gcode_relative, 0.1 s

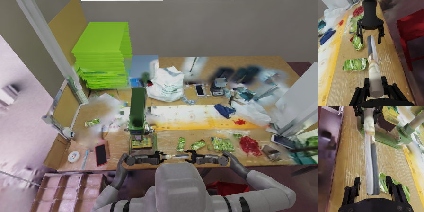R 350 -140 80, 30 86 -42, 84 -3 54, 51. L 341 19 102, 17 -92 -36, -88 1 -47, 25. Camera -48 79 1173, 62 -3 -78, -4 -100 0

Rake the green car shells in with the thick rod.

T1 G91 G1 X-0.6 Y-11.1 Z0.4 A-0.4 B0.8 C-0.3 S51.7
T2 G91 G1 X-1.4 Y3.4 Z0.4 A-0.1 B0.4 C0.4 S0.0
